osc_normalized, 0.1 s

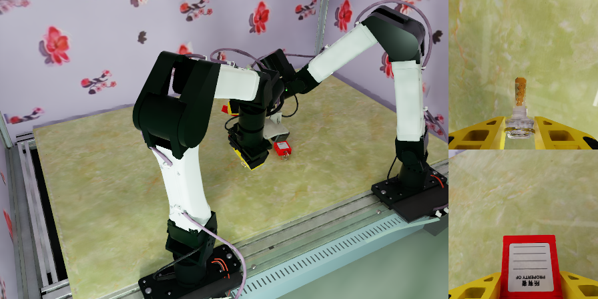R 409 -20 94, 60 54 -59, 24 -83 -51, 38. L 176 74 106, 26 -12 -96, -96 -14 -24, 20. Camera -492 481 693, 72 -37 -58, -46 -89 0

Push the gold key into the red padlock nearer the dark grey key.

[-0.038, 0.005, 0.034, 0.098, 0.044, 0.026, 1.00, 0.061, 0.026, 0.031, -0.031, -0.098, -0.056, 1.00]
